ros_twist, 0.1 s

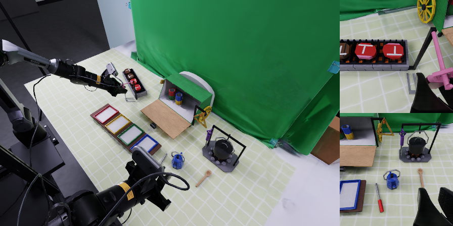R 251 -289 218, 83 2 -56, 3 -100 1, 20. L 416 205 107, 73 -21 -65, -28 -96 0, 22. Camera 125 -444 698, 45 48 -75, 74 -68 0

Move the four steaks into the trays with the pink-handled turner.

right_twist: {linear: {x: 0.000, y: 0.000, z: 0.000}, angular: {x: 0.00, y: 0.00, z: 0.00}}
right_gripper: {position: 0.020}
left_twist: {linear: {x: 0.000, y: 0.000, z: 0.000}, angular: {x: 0.00, y: 0.00, z: 0.00}}
left_gripper: {position: 0.000}
